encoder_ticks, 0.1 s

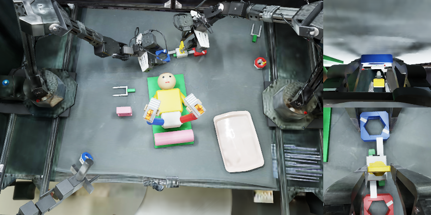R joints -40 17 18 44 41 -84, 215 -48 68, -13 56 -82, 97 25 1, 29. L joints 29 22 42 -159 34 171, 190 34 12, 21 -83 -51, 97 24 1, 53. Camera -292 25 909, 28 0 -96, 5 -100 1
1593,2241,2247,2550,2512,1097,29,2374,2299,2528,236,2440,3991,53

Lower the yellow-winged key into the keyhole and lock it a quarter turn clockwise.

1592,2242,2252,2551,2514,1095,0,2377,2298,2526,237,2439,3989,12
